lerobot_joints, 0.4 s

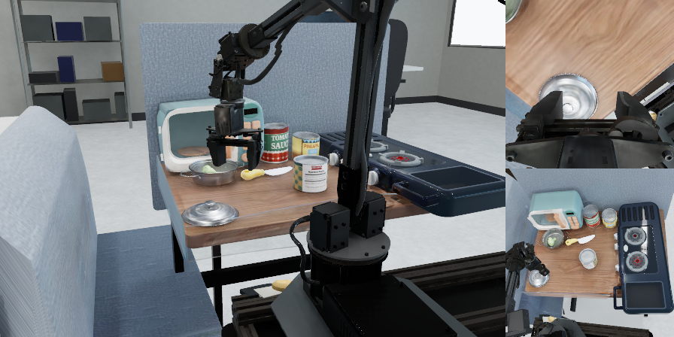R joints 20 -5 25 0 70 -121, 237 86 86, -3 -3 -100, -63 -77 5, 56. Camera -432 226 290, 92 -23 -30, -24 -97 0
{"j1.pos": 20.2, "j2.pos": -4.5, "j3.pos": 25.5, "j4.pos": 0.3, "j5.pos": 70.2, "j6.pos": -120.6, "grip.pos": 100}

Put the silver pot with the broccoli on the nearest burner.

{"j1.pos": 15.4, "j2.pos": 2.0, "j3.pos": 18.5, "j4.pos": 2.0, "j5.pos": 68.2, "j6.pos": -126.8, "grip.pos": 64}
